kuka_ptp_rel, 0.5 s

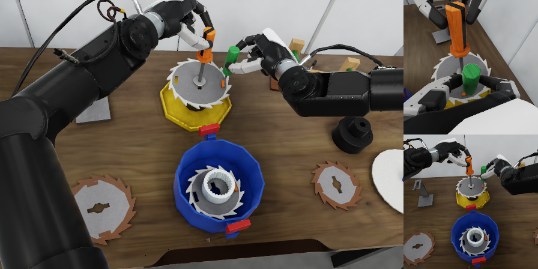R joints -88 -27 109 8 93 15 -54, 609 -53 164, 32 75 -59, 93 -38 3, 24, tips -5 121 182, -4 163 178, -14 122 115, -33 124 111, -52 127 109. L joints -66 32 -70 31 -44 10 -4, 611 8 230, -14 -81 -57, 96 -24 11, 24, tips 9 122 179, 8 164 176, 17 124 114, 36 124 110, 55 128 108. Camera 84 181 724, 50 -20 -84, -16 -98 14

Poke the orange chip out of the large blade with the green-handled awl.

R: PTP_REL {A1 0.53, A2 -0.08, A3 0.06, A4 0.12, A5 -0.81, A6 -0.35, A7 0.07}
R: GRIP(0.5)
L: PTP_REL {A1 -0.38, A2 0.87, A3 -0.38, A4 -12.78, A5 -7.32, A6 15.80, A7 18.85}
L: GRIP(0.0)
